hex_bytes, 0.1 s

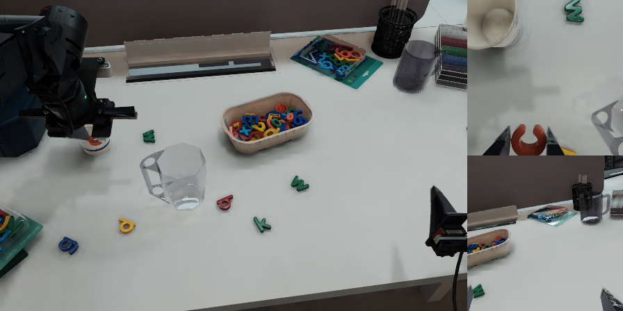R 313 459 338, -13 7 99, 98 19 11, 88. L -227 491 484, 2 94 34, 100 -1 -2, 22. Camera 622, 0 74 67, 100 0 0

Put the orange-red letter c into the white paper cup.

8008008008008008000008C778A87D8108007D7E56
